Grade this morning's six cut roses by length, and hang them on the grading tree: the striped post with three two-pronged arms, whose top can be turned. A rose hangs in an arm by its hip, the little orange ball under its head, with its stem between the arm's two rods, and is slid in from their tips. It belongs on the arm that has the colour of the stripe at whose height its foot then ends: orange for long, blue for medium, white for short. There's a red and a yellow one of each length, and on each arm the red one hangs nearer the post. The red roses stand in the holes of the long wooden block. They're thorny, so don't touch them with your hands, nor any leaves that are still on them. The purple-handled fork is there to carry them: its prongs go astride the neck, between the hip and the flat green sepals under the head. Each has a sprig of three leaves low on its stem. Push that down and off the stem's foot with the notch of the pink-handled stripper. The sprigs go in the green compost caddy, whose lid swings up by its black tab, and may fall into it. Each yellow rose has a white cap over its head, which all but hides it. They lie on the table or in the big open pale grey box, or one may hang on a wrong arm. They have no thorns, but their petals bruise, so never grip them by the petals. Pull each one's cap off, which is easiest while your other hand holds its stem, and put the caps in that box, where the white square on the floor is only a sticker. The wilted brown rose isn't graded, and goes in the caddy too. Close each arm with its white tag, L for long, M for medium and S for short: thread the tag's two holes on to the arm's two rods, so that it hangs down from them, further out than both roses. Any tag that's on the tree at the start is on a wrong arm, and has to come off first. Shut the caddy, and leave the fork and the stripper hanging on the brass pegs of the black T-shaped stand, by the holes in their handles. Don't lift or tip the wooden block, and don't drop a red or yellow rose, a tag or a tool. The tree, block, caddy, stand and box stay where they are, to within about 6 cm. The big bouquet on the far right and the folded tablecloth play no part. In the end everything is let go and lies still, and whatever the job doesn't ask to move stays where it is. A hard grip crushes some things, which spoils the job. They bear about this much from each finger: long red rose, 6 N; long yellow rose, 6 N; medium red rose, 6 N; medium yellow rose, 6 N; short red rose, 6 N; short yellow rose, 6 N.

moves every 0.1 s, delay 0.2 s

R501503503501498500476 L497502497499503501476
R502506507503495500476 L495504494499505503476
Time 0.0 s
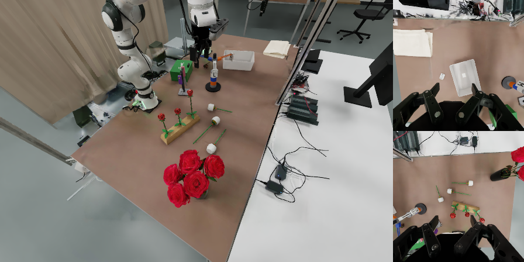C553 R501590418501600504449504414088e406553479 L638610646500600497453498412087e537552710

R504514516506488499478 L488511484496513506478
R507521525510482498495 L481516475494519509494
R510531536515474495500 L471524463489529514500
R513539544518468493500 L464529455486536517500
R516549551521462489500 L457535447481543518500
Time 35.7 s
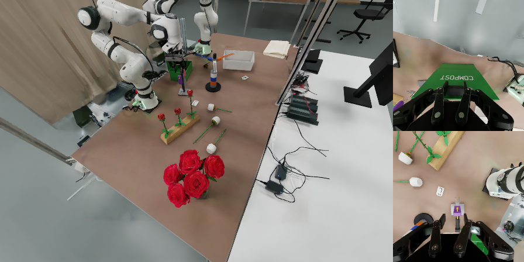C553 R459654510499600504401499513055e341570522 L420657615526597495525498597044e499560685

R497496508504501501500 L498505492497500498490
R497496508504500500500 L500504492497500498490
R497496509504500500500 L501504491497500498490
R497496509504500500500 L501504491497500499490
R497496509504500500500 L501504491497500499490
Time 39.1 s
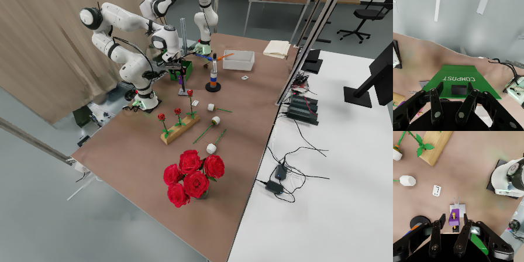C553 R457669512503600507401501516055e340573526 L416655614527596495524499597070e496563681

R504507502 L494477505
R504506502 L496486505
R504506502 L498491505
R504506502 L499493505
R504506502 L499494505
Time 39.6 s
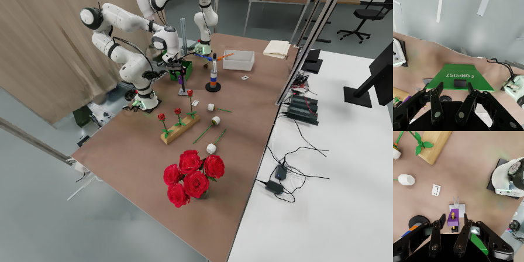C553 R457670512503600507401501516055e340573526 L414647614527596494523500597070e496562682

R504506502 L499494504
R502506503 L499494504
R501505503 L499494504
R500503503 L499494504
R500501503 L499494504
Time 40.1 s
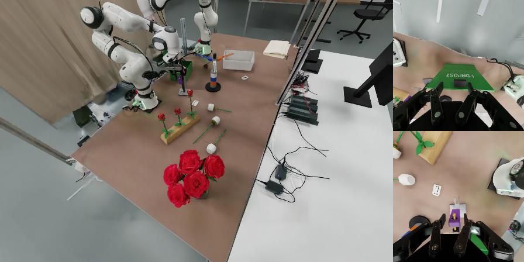C553 R458671512503600507401502516055e341571526 L414647614527596494523499597070e496562682

R500500503 L499494504
R500499503 L499495504
R500499503 L500496503
R500499503 L501497502
R500499503 L502498501
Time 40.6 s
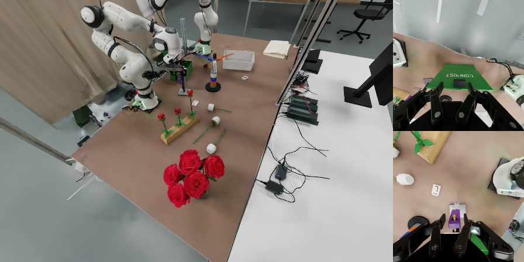C553 R458672512502600507401501516055e342570525 L414646614527596494524499597070e495562682

R500499503 L502498501
R500499503 L502498501
R500499502 L502499501
L502499501
L502499501
L502499501
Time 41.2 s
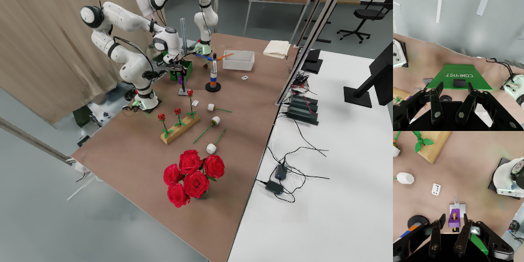C553 R458672513502600507401501515055e342570525 L414646614527596494525499597070e495562682

L502499501
L502500501
hold
hold
L501501501
L501501501
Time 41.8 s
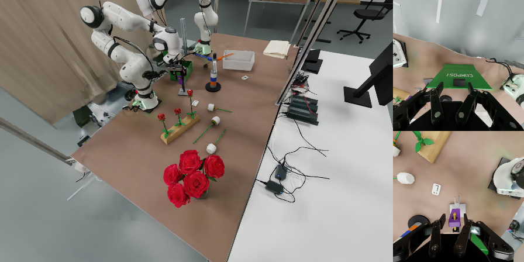C553 R458671513502600508401501515055e342570524 L414646615527596494524499597070e495562683

R499500500500500500460 L507501502
R499500500500500500460 L513500503500501500500
R499500500500500500460 L531500505501504501500
R499500500500500500464 L546501508501506502500
R499500499500500500471 L564506510501508504500
R499500499500500500471 L576510513500509505500
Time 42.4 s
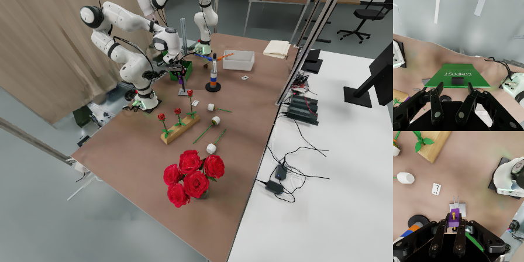C553 R458671513503600508401501515029e342570524 L417645616526596496526496596070e497560686

R499500499500500500471e500504507 L586518517499509505500
Re500504508 L592524519498510505500
R499500498 L594531520498510504500
R499499497 L593535520498510504500
R498498495 L589539519498510504500
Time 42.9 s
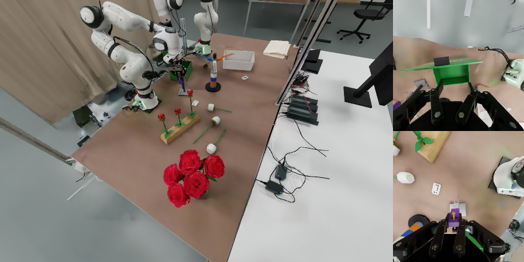C553 R458671513503600508401501515029e342570524 L443649619517598501539493592070e507551707

R498497494 L585542518498510505500
R498497495 L581546517498510505500
R498497495 L578549516498510505500
R498497495e498510515 L575551515498510504500
R498497495e498511516 L573553514499511504500
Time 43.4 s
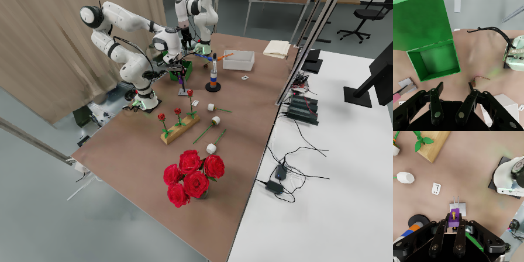C553 R458671513503600508401501515030e342570524 L475663625510599501551494586070e511550727

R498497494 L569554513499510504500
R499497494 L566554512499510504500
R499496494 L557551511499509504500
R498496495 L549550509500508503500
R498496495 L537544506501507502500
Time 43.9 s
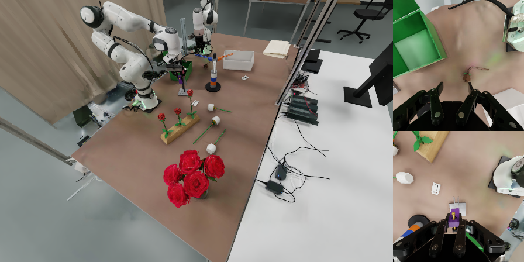C553 R458671513502600509401501516030e342570525 L503681629503600500562498579070e515550728

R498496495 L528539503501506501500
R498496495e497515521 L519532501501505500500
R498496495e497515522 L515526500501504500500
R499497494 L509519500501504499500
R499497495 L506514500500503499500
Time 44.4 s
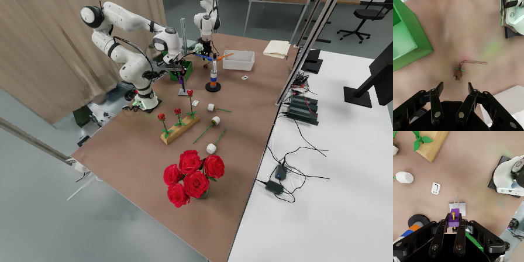C553 R458671513502600509401501515030e342571525 L517693631499600500566501575070e517549721

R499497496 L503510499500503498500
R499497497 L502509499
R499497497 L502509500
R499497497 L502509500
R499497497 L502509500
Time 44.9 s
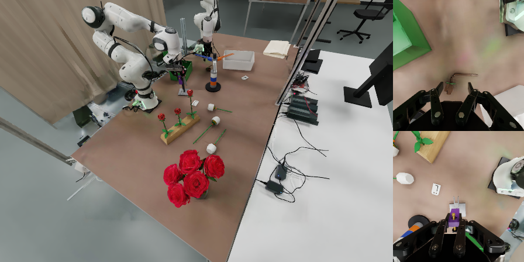C553 R458671513502600509401501515030e342572528 L518695631498600500567501574070e518549718

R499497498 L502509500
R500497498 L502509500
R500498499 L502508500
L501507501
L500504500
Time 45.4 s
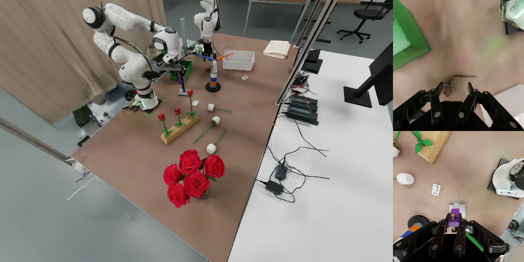C553 R457671512502600508401501515030e341574530 L518696631499600500568501573070e518549718

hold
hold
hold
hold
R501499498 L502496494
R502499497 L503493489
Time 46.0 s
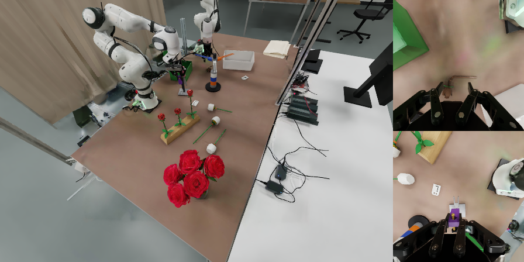C553 R457671512502600508401501515030e341574530 L518698631500600500569500572070e518549716

R501499493 L507491474500501500500
R501499491 L510489461
R500499488 L511496457501503500500
R499499486 L511504458503503501500
R498500485e503502506 L509510469504503501500
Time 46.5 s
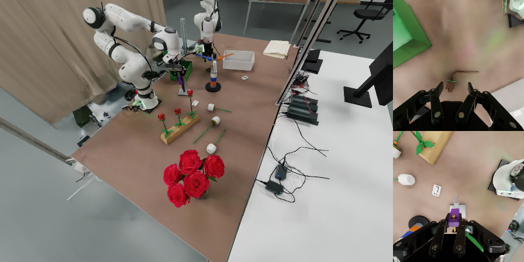C553 R458671511503600508401501514030e342574531 L520695625501600497569501572070e519549714

R496500484e502503506 L507512478504502501500
R496500482 L504509487503502501500
R495500482 L503504492
R494500479 L502499495
R494500476 L502497496
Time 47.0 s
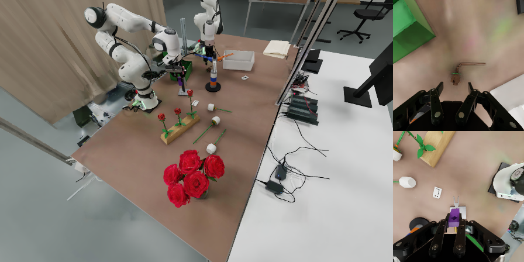C553 R458671507502600508401501514030e344574533 L522698615500600499571501570070e521551703

R493500476 L502497497
R493501477e503502506 L502497497
R493501483e502502505 L502497497
R494501487 L502497497
R494501491 L502497497
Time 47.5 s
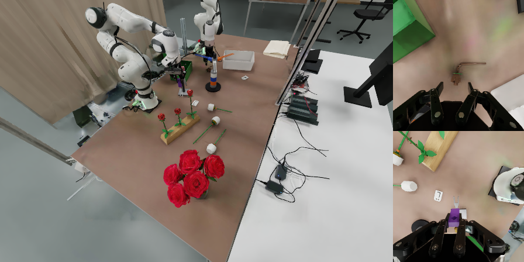C553 R457670501503599510401502515030e345575535 L522698615500600499571501570070e521551702

R494501494 L502497498
R494501494
R495501494
R495501494 L498500502
R495502494 L498500502
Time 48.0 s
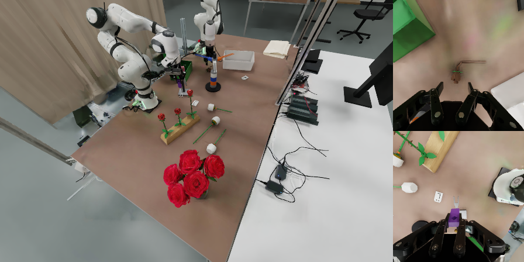C553 R457670500504599509401502515030e345575536 L523697614500600498572501570070e521551702

R495502494 L498500501
R495502494 L498500501
R495502494 L498500501
R495502494 L498500501
R495501495 L498500500
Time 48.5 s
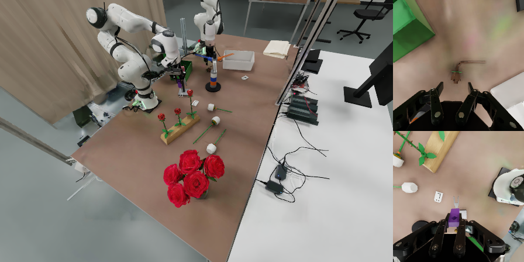C553 R457670500503599509401502515030e345575536 L523697614500600499572501570070e521551702

R496501496
R498500498
hold
hold
hold
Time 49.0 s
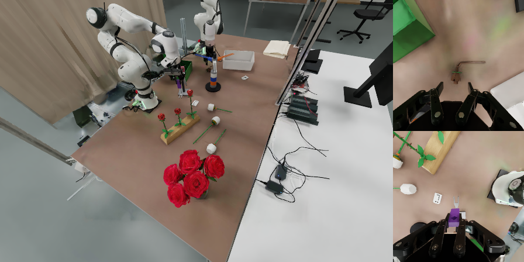C553 R456671498502600508401501515030e345575536 L523697614500600500572500569070e521551701

R499498495500498500490 L499506500
R498496490500495500490 L498512500
R496493478499487500490 L498525500
R495491467499481499490 L497536499500499500500
R493489451499470499490 L498539498
R491488440499462500490 L498538498
R487488429499451500490e528474487 L499533497498497499500
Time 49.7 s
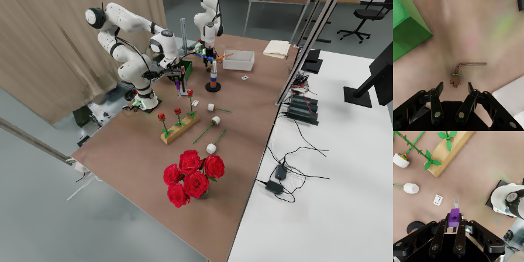C553 R454668491502600506400502499030e346574535 L522703615499600501572500569070e522552697

R485489424499444501490e532468480 L499527495498497499500
R484488420499439502490 L499520495498497499500
R485486417500438503490 L499515495498498499500
R487483416500439504490 L499509495497498499500
R489482415501442504490 L498504495497498499500
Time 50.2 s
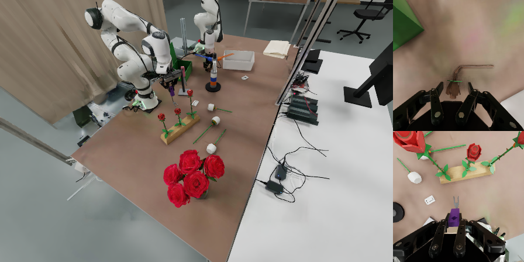C553 R445662463500600501423500437030e350570532 L522714616499600503573499569070e524556686

R493482419501447504490 L498501496497497500500
R495482423502452505490 L498500496497497500500
R500484430501458505490 L498500496497497500500
R503485436501463505490 L498500497497497500500
R507489446501469505490 L498500497497497500500
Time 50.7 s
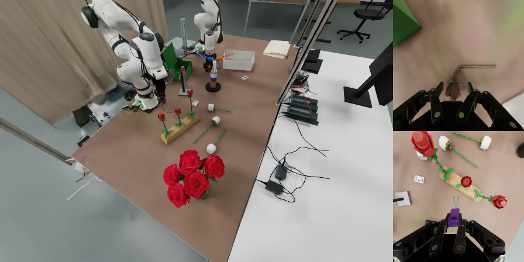C553 R436654434498600498485497401030e356561521 L523716615500600502573499569070e524557684

R509491454501474505490 L498500497498497500500
R513495467501480505490 L498500498498497500500
R517498477501485504490 L498500498498497500500
R523501489501491504490 L498500498498497500500
R527503496501495503490 L498500498498497500500
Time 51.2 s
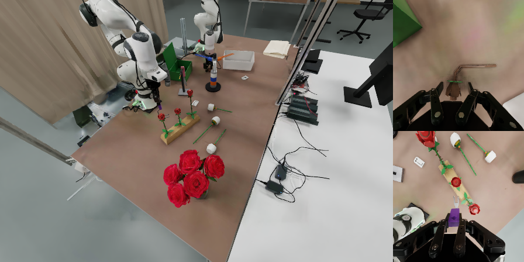C553 R434648417496600496521497402030e362555511 L523716615500600502573499569070e524557684

R527504500501497503490 L498500498498497500500
R526505501501498503490 L498500498498498500500
R522505500501499503490 L498500499
R519505499
R516505498 L498501501
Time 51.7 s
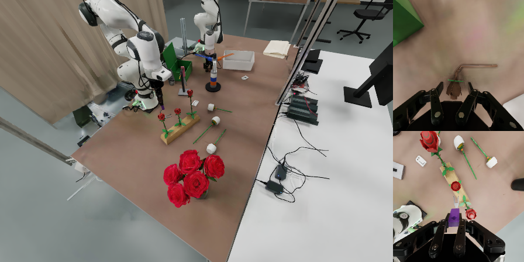C553 R439647416495600495528497404030e364554507 L523716614500600501571499570070e524558684

R515505498 L499501501
R514505499 L499501502
R514506499 L500501502
R513506499
R511506500
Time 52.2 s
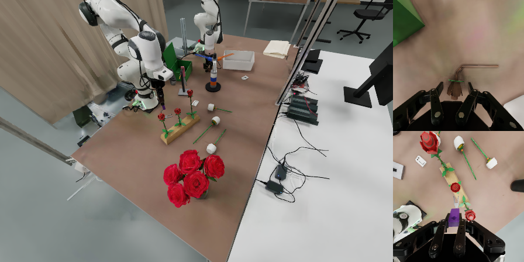C553 R440647416495600495528497404030e365553506 L522716614500600501571500570070e524558684

R510505500
R509505500 L500500502
R509505501 L500500502
R509505501 L500500502
R509505501 L501500502
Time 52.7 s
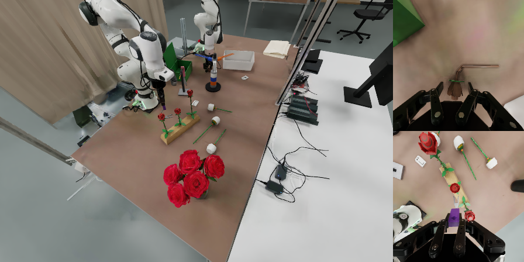C553 R441647416494600495528497404030e366553506 L522716614500600501571500570070e524558684

R509505501 L501499502
R509505501
R509505500
R507504500
R505502500
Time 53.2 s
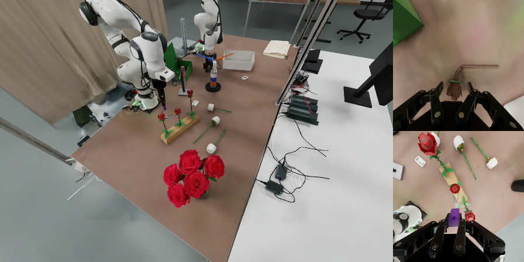C553 R442648416493600495528497404030e366553505 L522716614500600501571500570070e524558684

R503501500
R502500501
R502499501
R502499501
R502499501
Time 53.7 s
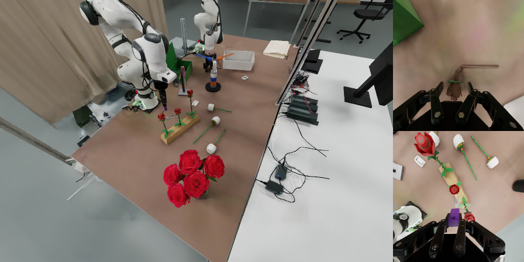C553 R443648416492600496528498404030e368552503 L522716615500600501571500570070e524558684

R502500502
R501500502
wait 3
R502500502 L500499500500500500460
R502500502 L500499500500500500460
R503500503 L500499500500500500460
R504500504 L500499500500500500460
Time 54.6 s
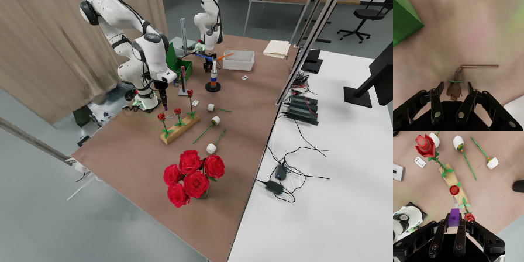C553 R443648416493600496527499404030e368552503 L522716615500600501571500570060e524558684

R505500504 L500499501500500500460
R505500504 L500499501500500500460
R503500503 L500499501500500500460
R502500501
L500494501
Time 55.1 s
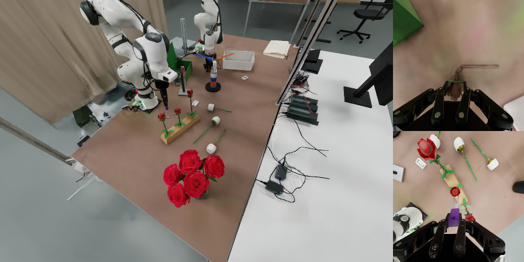C553 R445648417493600496528499404030e368552503 L522716615500600501571500570043e524558684

L500489501
L500476501
L500465501
L500460503
L499460504
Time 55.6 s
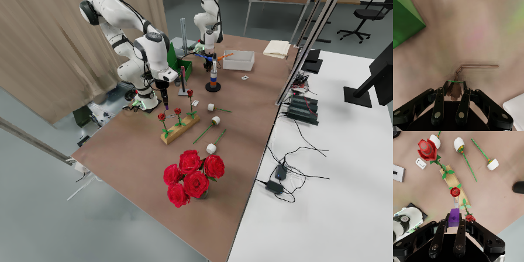C553 R445648417493600496528498404030e368552503 L522714614500600500571500570043e524557686

L498468505
L498477506
L497488505
L497495505
L496498503
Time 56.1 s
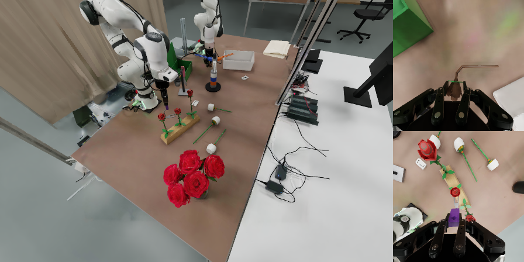C553 R445648417493600497527499404030e368552503 L523702614502600499571500571043e522552697

L496499503
L496498502
L496498501
L496498501
L496498501
L496498501
L496498501
L497498500
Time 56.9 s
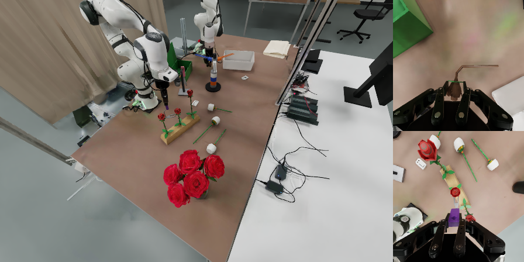C553 R445648417493600497527499404030e368552503 L523702614501600499571500571043e522552698

L498498499
L499497498
L500498497
L500498497
L500499497
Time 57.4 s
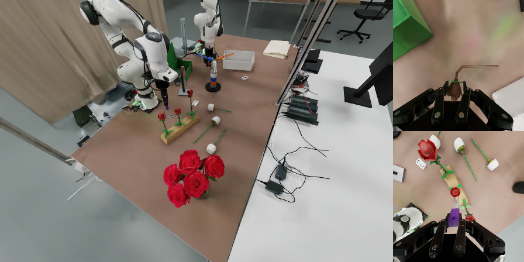C553 R445648417493600497527499404030e368552503 L522701615500600500571500570043e521552698

L500499497
L500499497
L500499497
L500499497
L500499497
L500500498
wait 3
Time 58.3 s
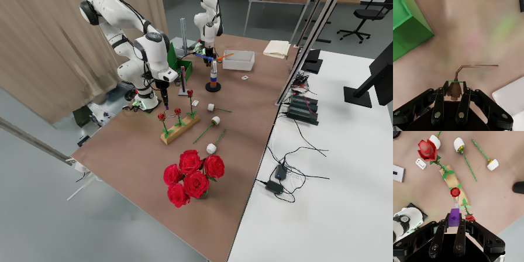C553 R445648417493600496527498404030e368552503 L522701615500600500571500570043e521552699

R502501501 L497499499500497500490
R504501502 L494496499500494500490
R507502503 L486489498500484500490
R510502504 L479482498500476499490
R512502504 L467473498500464499490
R513501504 L458466498499455499490
R514501504 L449461500499445499490
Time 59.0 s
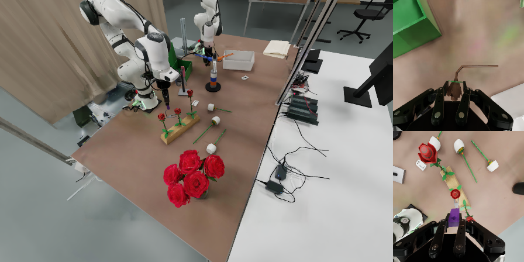C553 R447649418494600497527498404030e369552503 L519698614499600501560500580043e520551700

R514500504 L445459502499439499490
R514500504 L445462504500437499490
R510500502 L461473503499453499490
R510500502 L462475502499452499490
R511500502 L459479502500446500490
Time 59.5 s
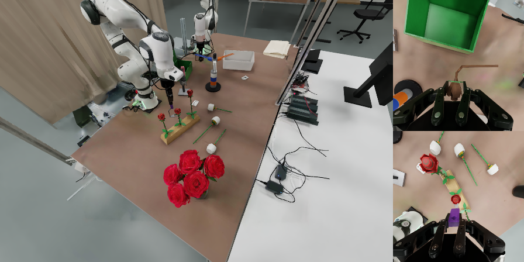C553 R452649420493600497527498404030e371551501 L500685614499600501496499600043e515550710

R512500503 L452479502500438500490
R512500504 L448481500500437500490
R508500502 L462487499500454499490
R507500502 L463489498500453499490
R504500501 L462494496500448500490
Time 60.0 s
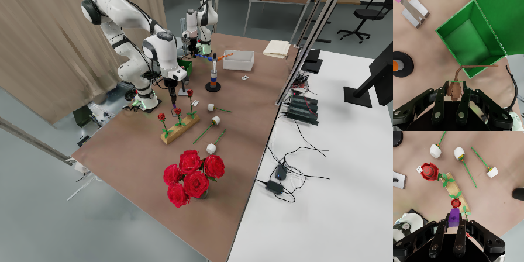C553 R457649421493600497527498404030e373550500 L482677616499600501433499574043e512550715

R502499500 L455498495500440500490
L452505493500441501490
L452512492501444501490
L457518490501451502490
L463522487501458501490
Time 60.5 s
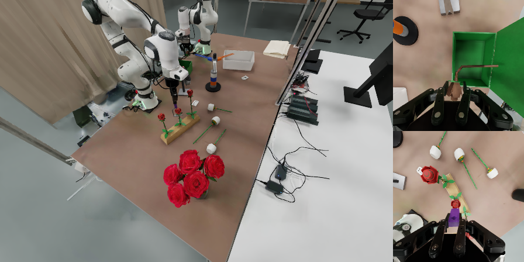C553 R458649421493600497528498404030e374550499 L467674618500600499401501517043e509550714

L471523484500466501490
L475522483500472501490
L481519484499480501490
L484516485499485501490
L488512486498491500490
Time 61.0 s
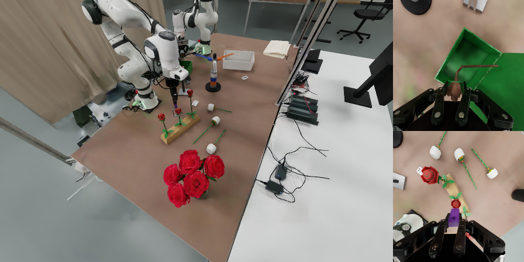C553 R458649421493600496528498404030e374550499 L456678618500600502405500470043e509551706

L491509487498494500490
L493508488498496500490
L494507489497497500490
L495507489497497500490
L495508489498497500490
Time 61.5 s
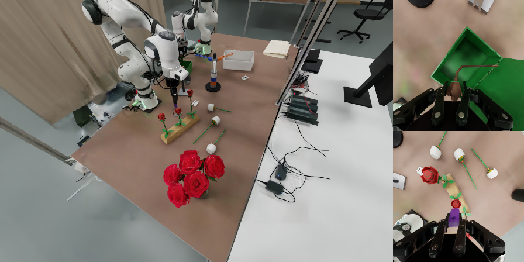C553 R458649421493600496528498404030e374550499 L454680618499600503407500462043e510552702

L495508490498497500490
L495508490498497500490
L495508490498498500490
L495508490498498500490
L495508490498498500490
L495508490498498500490
L495508490498498500490
L495507491498498500490
L495505493
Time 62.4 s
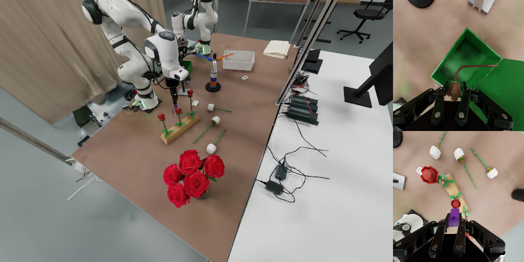C553 R458649421493600496527498404030e374550499 L454680617499600502408500461043e510552702

L496503496
L498501497
L499499498
hold
hold
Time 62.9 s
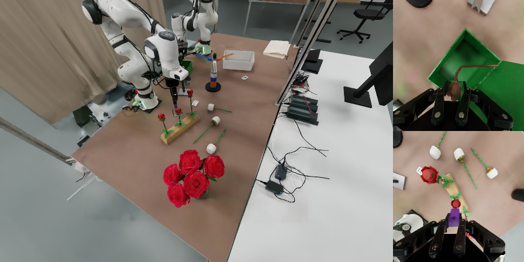C553 R458649421493600496527498404030e374550499 L452682615499600501408499461043e510552698

R500498501 L499505499
R500497501 L499510499
R501493501 L497521499
R501491501 L496529500
R501487501 L496536501
R501485501 L497539502500499500490
